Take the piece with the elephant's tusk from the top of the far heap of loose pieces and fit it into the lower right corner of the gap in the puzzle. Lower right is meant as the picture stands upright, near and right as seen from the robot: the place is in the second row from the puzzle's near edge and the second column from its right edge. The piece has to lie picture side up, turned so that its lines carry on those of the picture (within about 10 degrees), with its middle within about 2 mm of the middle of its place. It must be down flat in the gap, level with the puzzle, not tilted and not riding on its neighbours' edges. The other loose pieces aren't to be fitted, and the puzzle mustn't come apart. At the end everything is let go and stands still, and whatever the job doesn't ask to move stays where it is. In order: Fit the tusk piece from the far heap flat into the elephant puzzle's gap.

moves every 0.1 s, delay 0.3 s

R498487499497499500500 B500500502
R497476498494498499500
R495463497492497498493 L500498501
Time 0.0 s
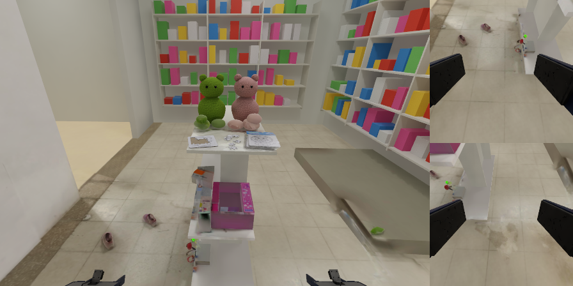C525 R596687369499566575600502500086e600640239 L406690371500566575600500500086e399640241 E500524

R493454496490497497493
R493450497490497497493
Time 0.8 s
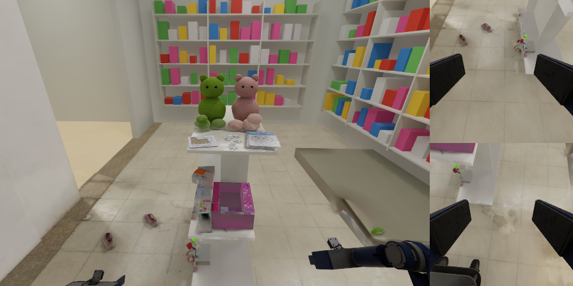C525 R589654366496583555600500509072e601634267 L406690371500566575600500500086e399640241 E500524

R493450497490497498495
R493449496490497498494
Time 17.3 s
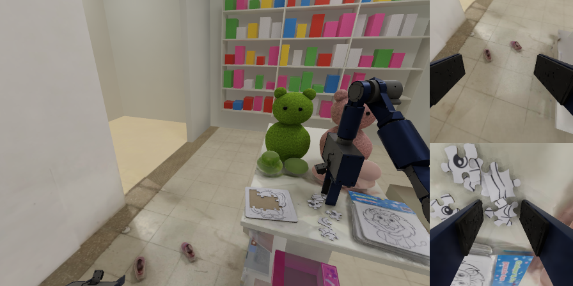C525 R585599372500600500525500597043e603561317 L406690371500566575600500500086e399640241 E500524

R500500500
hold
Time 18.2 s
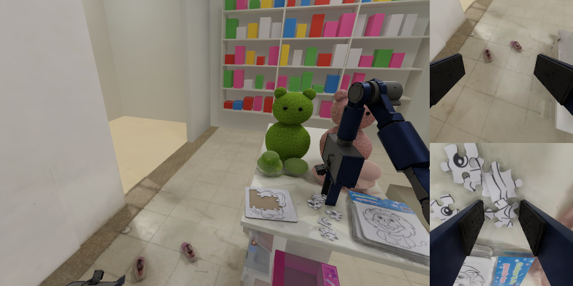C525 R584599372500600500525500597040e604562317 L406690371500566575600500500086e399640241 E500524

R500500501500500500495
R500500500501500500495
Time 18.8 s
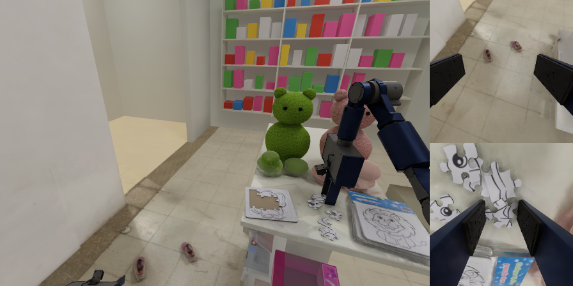C525 R584599372500600500525500597036e604562317 L406690371500566575600500500086e399640241 E500524

R498494500
R495488500
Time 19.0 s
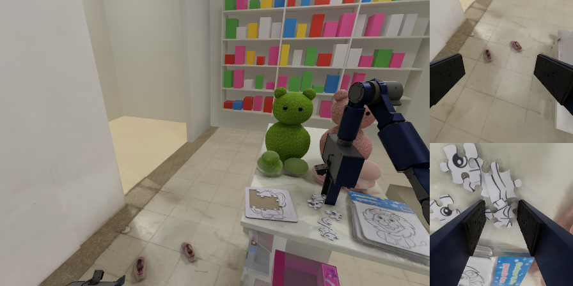C525 R584599372500600500525499597036e604562317 L406690371500566575600500500086e399640241 E500524

R491490499500502500500
R488495497500505500500
R487497497500506500500
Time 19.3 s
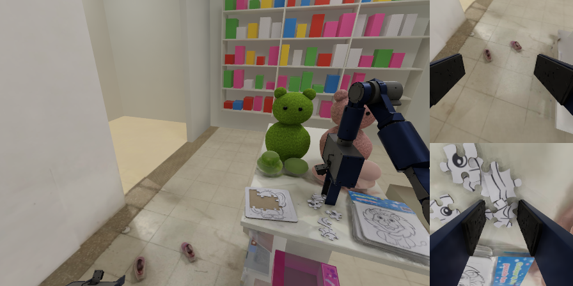C525 R584599372500600500526500597036e603562317 L406690371500566575600500500086e399640241 E500524

R488497498500505500500
R487498497500505500500
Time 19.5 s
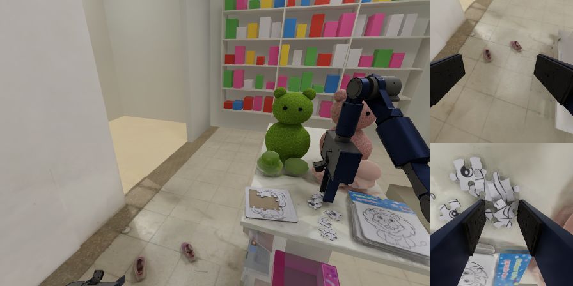C525 R582596372500600500528499596036e602560317 L406690371500566575600500500086e399640241 E500524

R486499497500505500500
R486499498500505500500
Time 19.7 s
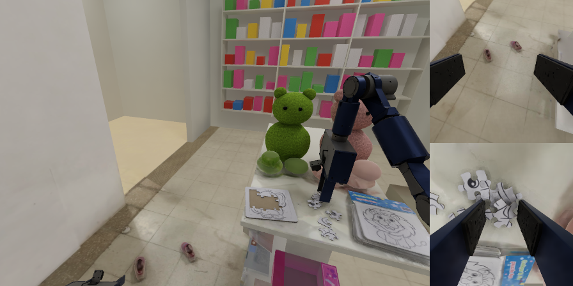C525 R579596371500600500533500595036e600560317 L406690371500566575600500500086e399640241 E500524

R488499497500505500500
R487499497500505500500
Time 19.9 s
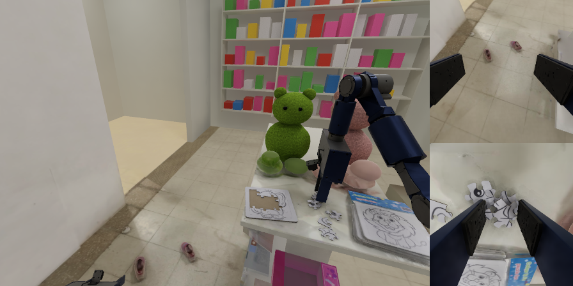C525 R576595371500600500536500593036e598560317 L406690371500566575600500500086e399640241 E500524

R486500497500506500500
R486500497500505500500
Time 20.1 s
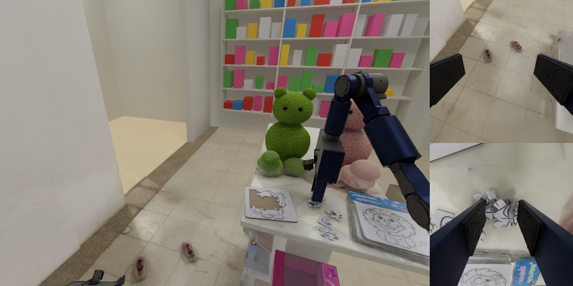C525 R574595370500600500540500592036e596560318 L406690371500566575600500500086e399640241 E500524

R488500498500505500500
R488500498500505500500
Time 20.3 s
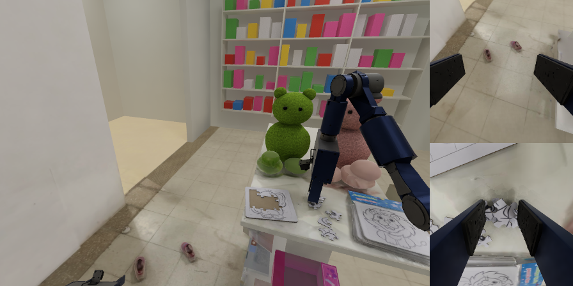C525 R571595370500600500544499590036e594560318 L406690371500566575600500500086e399640241 E500524

R486500497499505500500
R486500497499506500500
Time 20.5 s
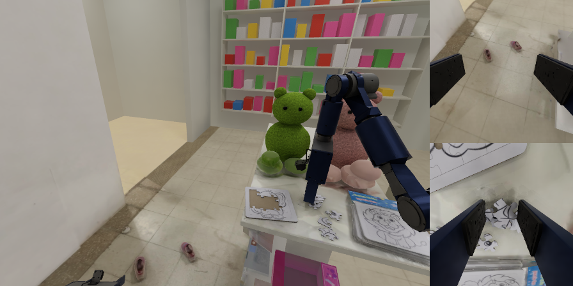C525 R568595369500600500548499588036e592561318 L406690371500566575600500500086e399640241 E500524

R487500497500505500500
R487500497500505500500
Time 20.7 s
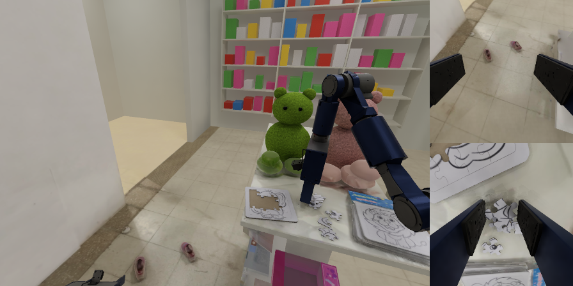C525 R565595369500600500551500586036e590561318 L406690371500566575600500500086e399640241 E500524

R487500497500506500500
R486499498500505500500
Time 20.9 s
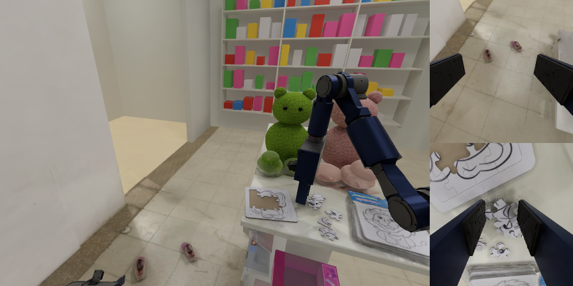C525 R562595368500600499555500583036e588560318 L406690371500566575600500500086e399640241 E500524

R487500498500505500500
R487500497500505500500
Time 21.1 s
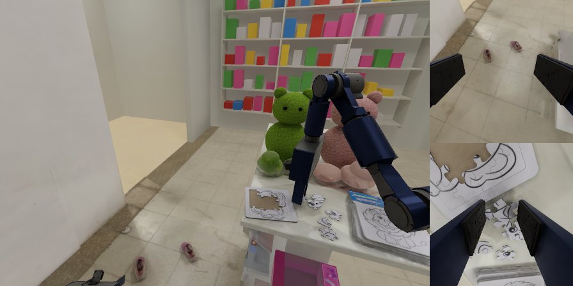C525 R559595368500600500559500581036e586560317 L406690371500566575600500500086e399640241 E500524

R487500497500505500500
R488500497500505500500
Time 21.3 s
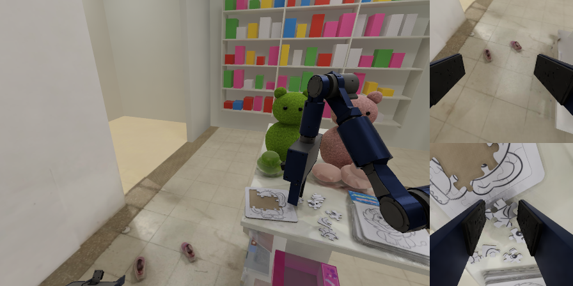C525 R556595367500600499562501578036e584560317 L406690371500566575600500500086e399640241 E500524

R489500498500504500500
R491500499500503500500
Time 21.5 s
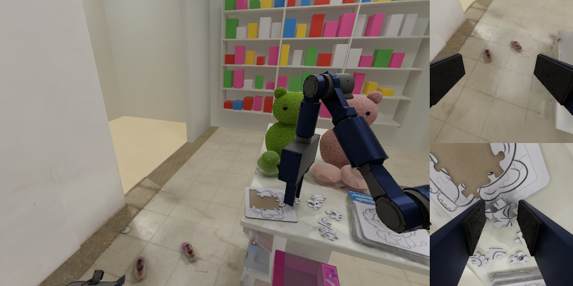C525 R554595366500600499565500576036e582560317 L406690371500566575600500500086e399640241 E500524

R493500498500503500500
R493501498
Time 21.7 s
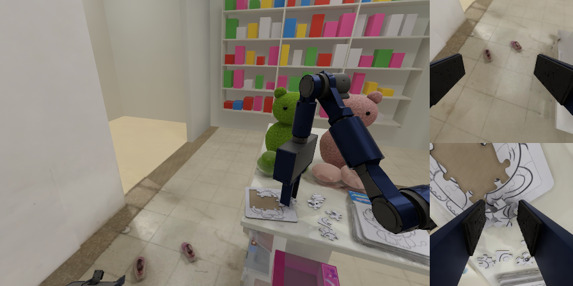C525 R551595366500600499568500573036e580560317 L406690371500566575600500500086e399640241 E500524

R492500499500501500500
R493500499500502500500
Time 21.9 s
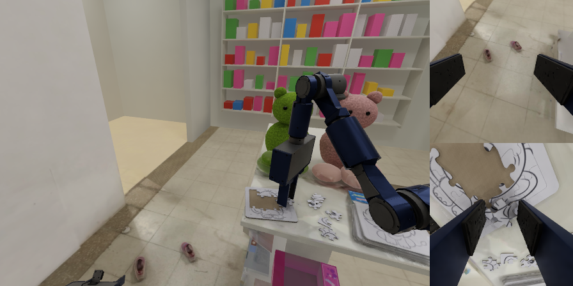C525 R549595366500600499570500572036e579560317 L406690371500566575600500500086e399640241 E500524

R494500499
R494500499500501500500
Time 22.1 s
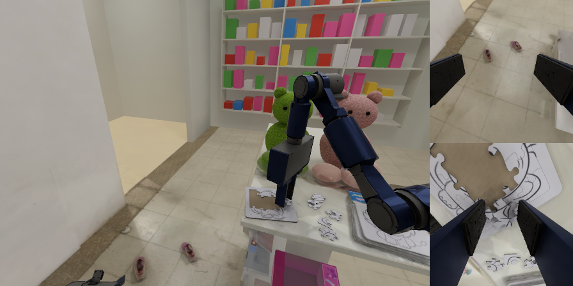C525 R548595365500600499571500571036e578560316 L406690371500566575600500500086e399640241 E500524

R495500499
R496500499500502500500
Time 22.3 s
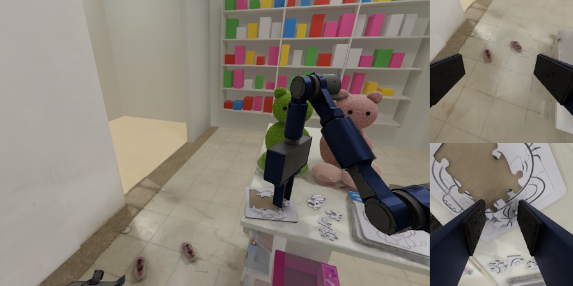C525 R546595365500600499572500570036e576560316 L406690371500566575600500500086e399640241 E500524

R496500499
R498500499
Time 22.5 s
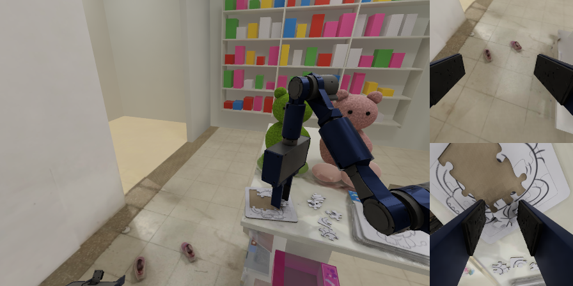C525 R545596365500600499572501569036e576560316 L406690371500566575600500500086e399640241 E500524

R498501499
R497502499
